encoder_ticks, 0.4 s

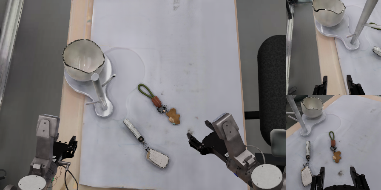R joints -20 26 -6 -121 7 39 26, 390 -132 154, 63 51 -59, 60 -80 -5, 56. L joints 29 15 -1 -128 -12 54 -1, 366 244 123, 69 -11 -72, -16 -99 1, 42. Camera 114 18 1183, 34 1 -94, 2 -100 0
1824,2344,1984,676,2132,2489,2339,56,2376,2224,2041,593,1909,2664,2033,42

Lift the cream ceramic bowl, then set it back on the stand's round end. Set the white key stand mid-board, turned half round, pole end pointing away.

2159,2407,1820,816,2151,2489,2574,56,1974,2391,2166,783,1418,2824,2379,42
